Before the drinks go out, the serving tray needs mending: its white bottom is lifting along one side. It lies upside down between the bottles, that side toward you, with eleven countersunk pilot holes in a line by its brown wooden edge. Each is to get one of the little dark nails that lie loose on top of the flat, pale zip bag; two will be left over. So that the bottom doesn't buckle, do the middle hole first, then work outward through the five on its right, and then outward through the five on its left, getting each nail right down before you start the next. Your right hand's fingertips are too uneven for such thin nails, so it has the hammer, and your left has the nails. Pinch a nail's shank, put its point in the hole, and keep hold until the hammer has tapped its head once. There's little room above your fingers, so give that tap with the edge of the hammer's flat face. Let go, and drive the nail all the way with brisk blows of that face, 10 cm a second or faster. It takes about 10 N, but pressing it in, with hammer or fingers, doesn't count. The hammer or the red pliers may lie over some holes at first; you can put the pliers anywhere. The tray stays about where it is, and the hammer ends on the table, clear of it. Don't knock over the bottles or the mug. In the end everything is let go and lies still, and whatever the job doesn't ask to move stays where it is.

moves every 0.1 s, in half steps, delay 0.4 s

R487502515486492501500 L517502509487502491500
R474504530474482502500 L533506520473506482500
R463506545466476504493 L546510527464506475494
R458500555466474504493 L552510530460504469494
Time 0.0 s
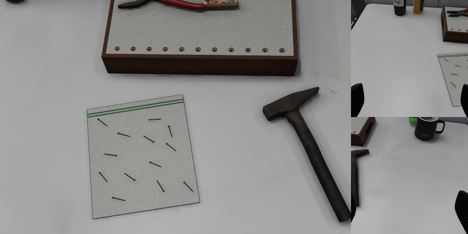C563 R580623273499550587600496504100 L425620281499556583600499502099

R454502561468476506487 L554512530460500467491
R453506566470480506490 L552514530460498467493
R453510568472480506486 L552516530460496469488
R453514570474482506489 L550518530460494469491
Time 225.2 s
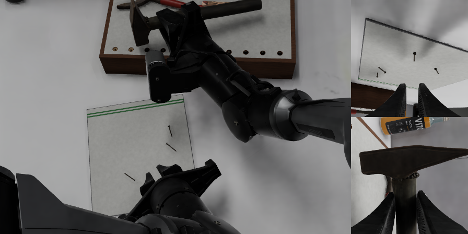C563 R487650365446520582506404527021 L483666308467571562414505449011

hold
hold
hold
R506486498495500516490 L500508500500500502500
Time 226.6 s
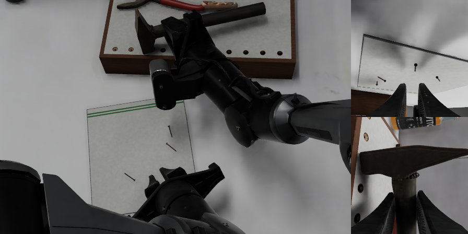C563 R487654365448521582499403525021 L483670308465570562414501449011

R498530498505500486490 L500520498
R489576493511500459490 L502520498
R485598489513500451490 L502520498
R491544493505500482490 L504516500
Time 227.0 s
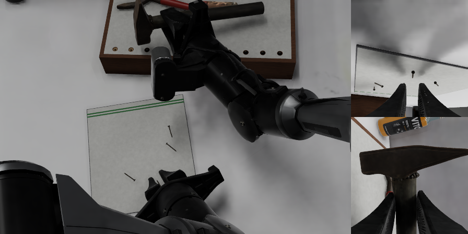C563 R488648365445518581515406531021 L483672308463570561414500449011

R500482502497500514490 L504514500
R510460501486500533490 L504512500
R514434503485500543490 L504512500
R506474502495500516490 L504510500
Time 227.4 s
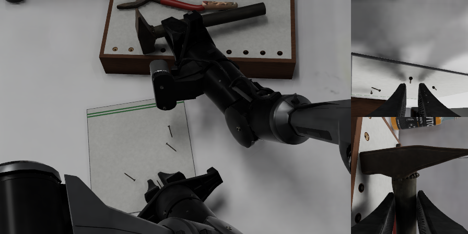C563 R488655365447521582499403524021 L482673307462570561415499448011

R496528498505500486490 L502508500
R489576493509500461490 L502506500
R485590489511500455490 L502504498
R485572489508500465490 L500504498
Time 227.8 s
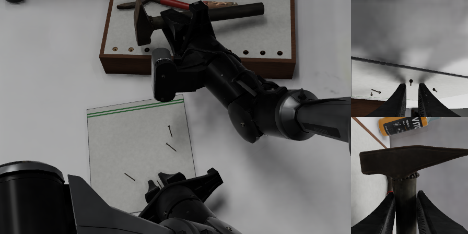C563 R488649365445518581515406530021 L483674307462570561414499448011

R492524497503500486490 L500504498
R500514498496500498490 L500504498
R504508502492500505490 L500504498
R502500502490500507490 L500504498
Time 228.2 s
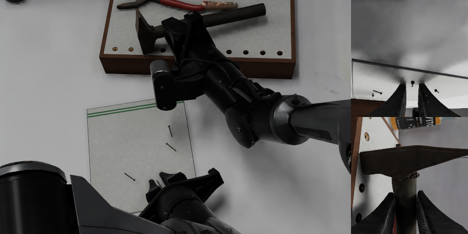C563 R487655365448521583500403524021 L483674308463569562414499449012

R502494502492500507490 L500504498
R502488502494500506490 L500504498
R502484504499500508490 L500504498
R502482504499500508490 L500504498
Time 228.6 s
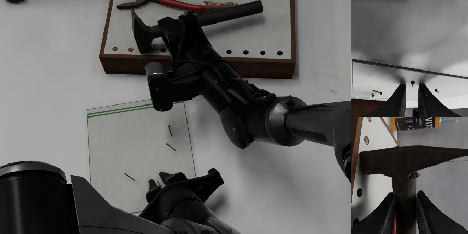C563 R487655365447521582500403525021 L483674308463569562414499449012

R502482504499500508490 L500504498
R502484504498500506490 L500504498
R500490502 L500504498
R500496502 L500504498
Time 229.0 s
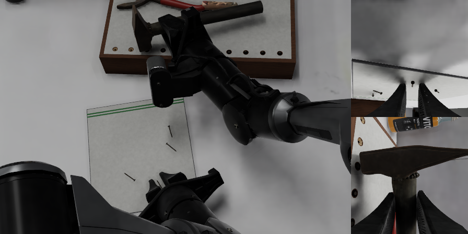C563 R487653365447522582503404528021 L483674308463569562414499449012

L500504498
L500504498
L500504498
L500504498
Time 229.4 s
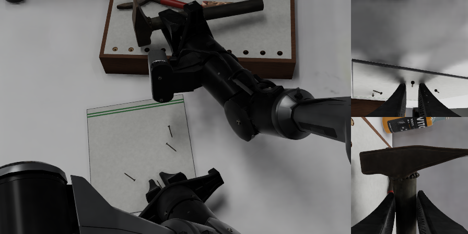C563 R487651366446521582506404529021 L483674308463569562414499449012

L500504498
L500504498
L500504498498500498488
L500504498498500498488
L502504498
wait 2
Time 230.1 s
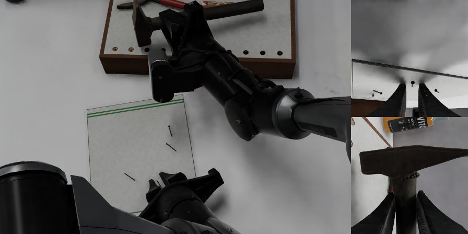C563 R487651366446521582506404529021 L483674308463569562414499449002

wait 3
L500484498
L500466498
L500468498
L494472500
L490476503504496504500
L490478503504496504500
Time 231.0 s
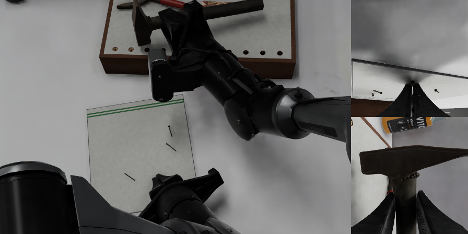C563 R487651366446521582507404529021 L484674308465570562413500450000

L490478503504496504500
L490478503504496504500
L490480505504496504500
L492486505
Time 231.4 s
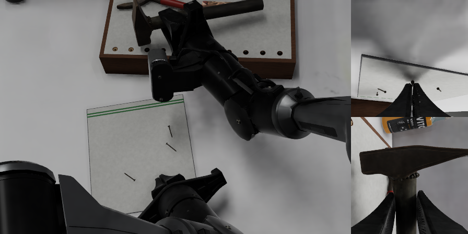C563 R487651366446521582507404529021 L484673307465571561413500451000

L496492502
hold
hold
hold
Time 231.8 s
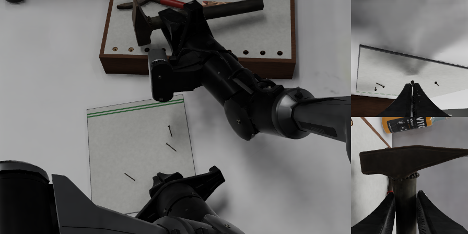C563 R487651366446521582507404529021 L483671307464570561414500449000

hold
R500490502502504496490 L484480499502500498500
R502480506503508492490 L464458497502498494500
R502482506503508492490 L446448500499490490500
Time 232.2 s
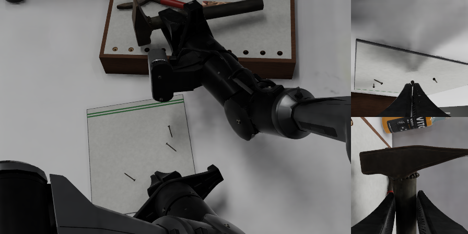C563 R487651366446521582507404529021 L483670308463570561414500449000

R500484502502504496490 L436450505497482486500
R496490496 L439458512491470483500
R494496494 L443464514487464481500
R494498494 L449470516484462479500
R494498494 L455474517484462477500
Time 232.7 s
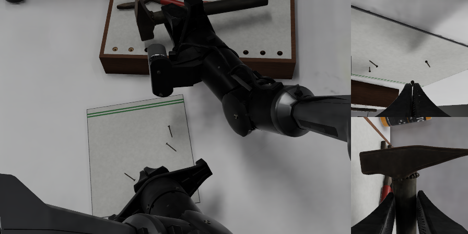C563 R489649368450521584504404527021 L478663307466571561415505447000

R496496494 L464476523486462475500
R498498498 L468476524488462473500
R500498500 L472478526488462473500
L474480528488462471500
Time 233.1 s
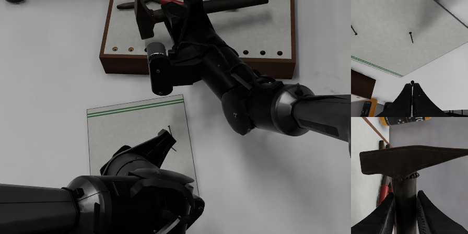C563 R488649367450522584504404527021 L468656310463580547431510428000

L476482532488462469500
L476482534490462469500
L481484537492464467500
L483484541492466467500
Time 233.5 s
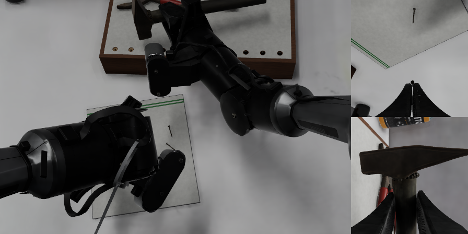C563 R488648367449521583504404527021 L461651315465588533451513414000

L483484545493466464500
L483484549495466462500
L486486553495468460500
L488488557497470460500
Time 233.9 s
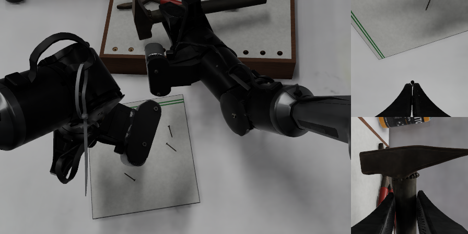C563 R488648367449522584504404527021 L456648320474595519474512404000

L490492563499472458500
L491498565499474458500
L493502571501476456500
L497504572503478454500
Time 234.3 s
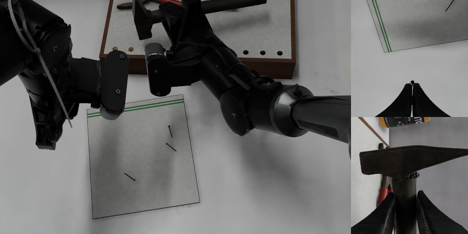C563 R488648367449522584504404527021 L452645327491599511495511401000

L502508578505480454500
L504510582507480453500
L510516583507484453500
L516520585509484451500
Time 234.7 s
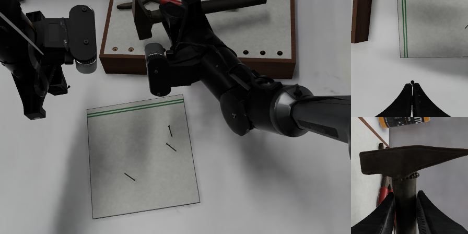C563 R488648367449522584504404527021 L450644336514599509512508401000

L526526584509488453500
L532532582511490453500
L542538575509492459500
L545540565507494463500
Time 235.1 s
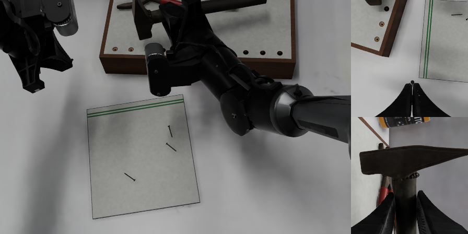C563 R488648367449522584504404527021 L451646347538591513522504403000

L531532546504494478500
L529528534503498486500
L526528528502500494500
L528528526502502496500
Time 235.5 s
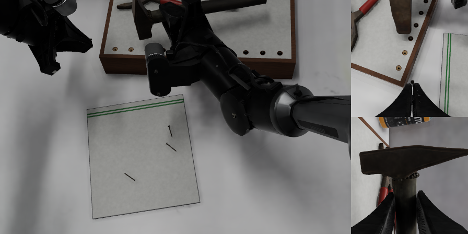C563 R488648367449522584504404527021 L458651358559579517526502403000

L528528520
L519522519502500498500
L515520513500500500500
L513520509498502500500
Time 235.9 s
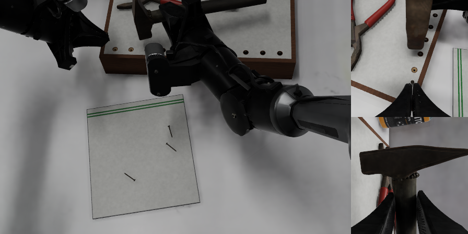C563 R488648367449522584504404527021 L463655362564575517525501403000

L512522505
L510520501496502500500
L510520499
L512518499
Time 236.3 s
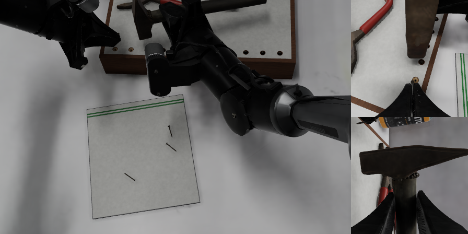C563 R488648367449522584504404527021 L466657363565574516523501403000

L510514499
L506514502
L502514502
L500514504
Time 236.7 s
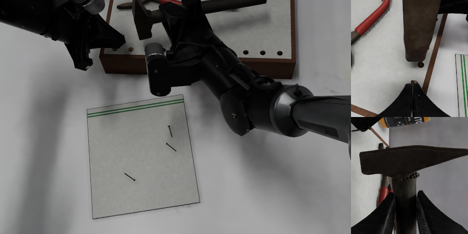C563 R488648367449522584504404527021 L467658363566574514521500402000

L500514504
L500514502
L500510504
L500506504
hold
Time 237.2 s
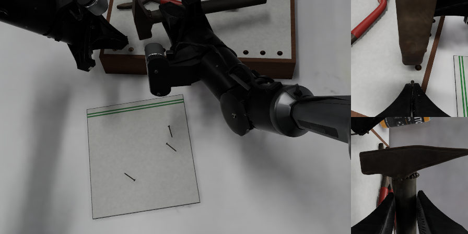C563 R488648367449522584504404527021 L468659362566574513521499402000

hold
hold
hold
L500502496
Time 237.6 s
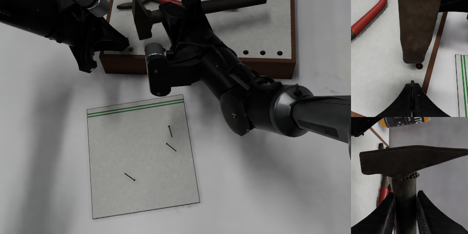C563 R488648367449522584504404527021 L468660363565574514521499402000

L500504494
L500506494
L500508494
L500506496
L500506496
L500506496
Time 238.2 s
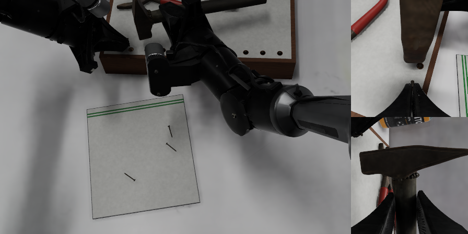C563 R488648367449522584504404527021 L468661363565574514522499402000

L500508496
R500498500 L500510496
R498496498 L500512494
R496494498 L500512494
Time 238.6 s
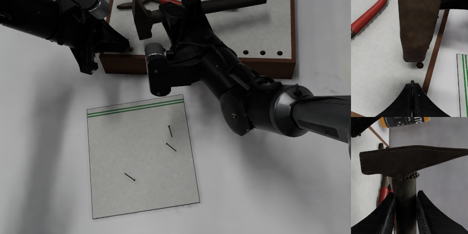C563 R488648367449522584504404527021 L468661363565574515522500402000

R494490498 L500512494
R488488497 L500512496
R484486495500500500490 L498512494
R481488493 L498510494
